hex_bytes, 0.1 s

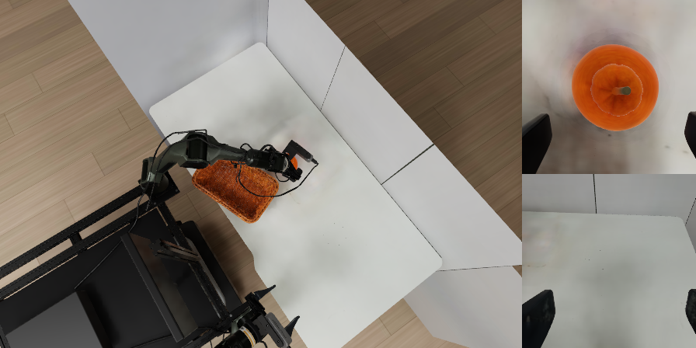R 62 1083 -71, 72 43 55, 61 -1 -79, 100. L 88 1291 416, 19 95 26, 76 3 -64, 100. Camera 1376, 0 96 28, 100 0 0

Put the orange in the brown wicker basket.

8008008008008008000007FE7FA892800800800000
